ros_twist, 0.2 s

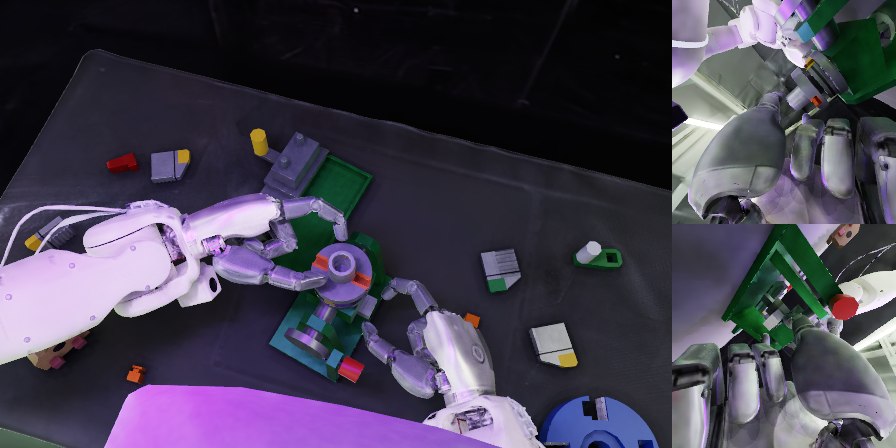R 379 -8 77, 29 84 -46, -94 34 3, 38, tips -47 -70 201, -43 -114 200, -21 -75 99, -2 -79 92, 15 -87 82. L 400 66 185, -19 -95 -27, 98 -19 1, 45, tips -51 71 199, -49 125 200, -20 75 102, 0 77 96, 19 83 84. Camera 187 3 796, 38 9 -92, 24 -97 0

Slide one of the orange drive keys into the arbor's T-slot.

right_twist: {linear: {x: -0.003, y: -0.009, z: 0.008}, angular: {x: 0.00, y: 0.00, z: 0.00}}
right_gripper: {position: 0.040}
right_thumb: {thumb_x: 0.000, thumb_y: 0.000, thumb_z: 0.000}
right_index: {index_x: 0.000, index_y: 0.000, index_z: 0.000}
right_middle: {middle_x: 0.000, middle_y: 0.000, middle_z: 0.000}
right_ring: {ring_x: 0.000, ring_y: 0.000, ring_z: 0.000}
right_little: {little_x: 0.000, little_y: 0.000, little_z: 0.000}
left_twist: {linear: {x: -0.001, y: 0.013, z: -0.001}, angular: {x: 0.00, y: 0.00, z: 0.00}}
left_gripper: {position: 0.047}
left_thumb: {thumb_x: 0.000, thumb_y: 0.000, thumb_z: 0.000}
left_index: {index_x: 0.000, index_y: 0.000, index_z: 0.000}
left_middle: {middle_x: 0.000, middle_y: 0.000, middle_z: 0.000}
left_ring: {ring_x: 0.000, ring_y: 0.000, ring_z: 0.000}
left_little: {little_x: 0.000, little_y: 0.000, little_z: 0.000}
